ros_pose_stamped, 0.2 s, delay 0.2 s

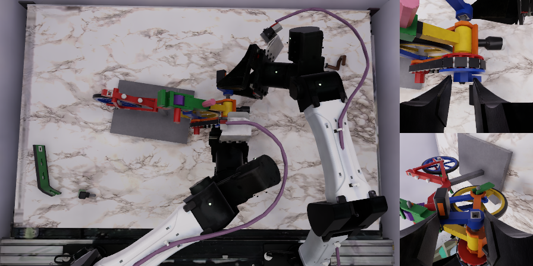R 476 -79 191, 24 81 -53, -6 -53 -84, 58. L 361 -75 190, 84 -5 -54, -1 -100 8, 25. Camera 301 0 853, 8 -1 -100, 0 -100 1
right_pose: {position: {x: 0.4761, y: -0.0786, z: 0.1911}, orientation: {x: -0.870, y: 0.085, z: -0.092, w: 0.476}}
right_gripper: {position: 0.0583}
left_pose: {position: {x: 0.3607, y: -0.0751, z: 0.1898}, orientation: {x: 0.877, y: 0.015, z: 0.479, w: 0.038}}
left_gripper: {position: 0.0249}

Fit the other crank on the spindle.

right_pose: {position: {x: 0.4620, y: -0.0735, z: 0.1892}, orientation: {x: -0.868, y: 0.086, z: -0.063, w: 0.484}}
right_gripper: {position: 0.0174}
left_pose: {position: {x: 0.3608, y: -0.0747, z: 0.1885}, orientation: {x: 0.878, y: 0.014, z: 0.477, w: 0.035}}
left_gripper: {position: 0.0000}
